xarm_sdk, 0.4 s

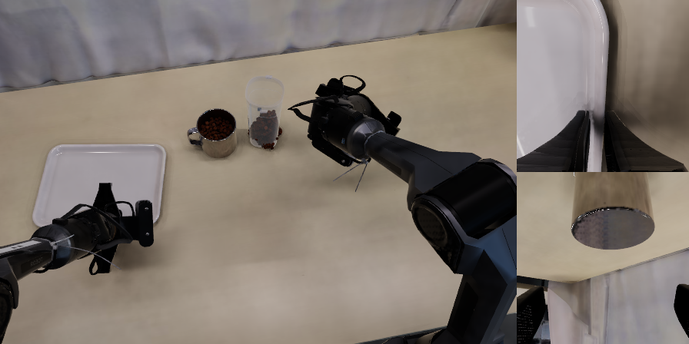R 449 -285 146, 52 -55 -66, 73 68 1, 99. L 332 241 21, 42 10 -90, -90 13 -41, 10. Camera -2 -4 819, 45 -7 -89, -15 -99 0
right.set_servo_cartesian([449.3, -285.4, 146.2, 179.2, 48.9, 132.3])
right.set_gripper_position(845)
left.set_servo_cartesian([331.6, 240.7, 21.0, -155.6, 8.6, -94.3])
left.set_gripper_position(85)

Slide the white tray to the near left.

right.set_servo_cartesian([445.6, -279.1, 169.7, 179.2, 48.3, 133.3])
right.set_gripper_position(850)
left.set_servo_cartesian([271.0, 209.4, 28.6, -153.7, 7.4, -89.5])
left.set_gripper_position(0)
